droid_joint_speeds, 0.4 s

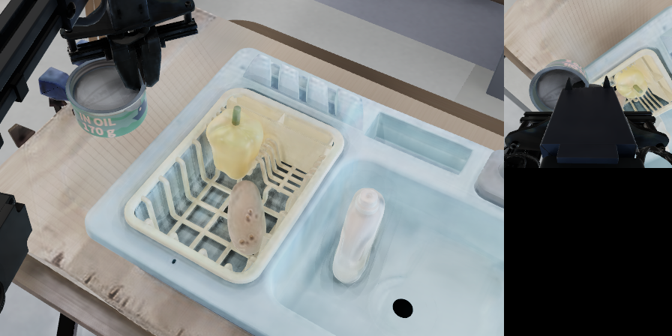R joints 19 6 -6 1 90 -33, 322 108 178, 0 0 -100, 77 -63 0, 6. Camera 33 -171 566, 51 30 -80, 51 -86 0

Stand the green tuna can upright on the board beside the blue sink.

[0.28, 0.17, 0.15, 0.00, -0.32, -0.07, 1.00]
